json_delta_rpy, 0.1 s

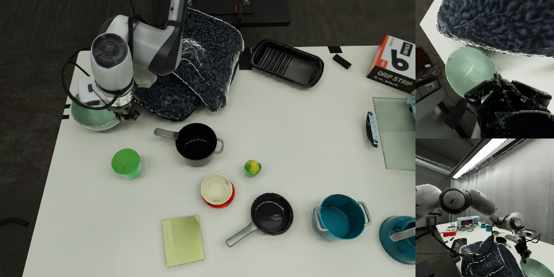R 673 -327 63, -14 -24 -96, 48 83 -28, 7. Camera 1139 -56 821, -45 0 -89, 2 100 -1

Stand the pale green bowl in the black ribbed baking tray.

{"arm": {"position": {"x": -0.3, "y": 0.3, "z": 21.2}, "grip": 0.00}}
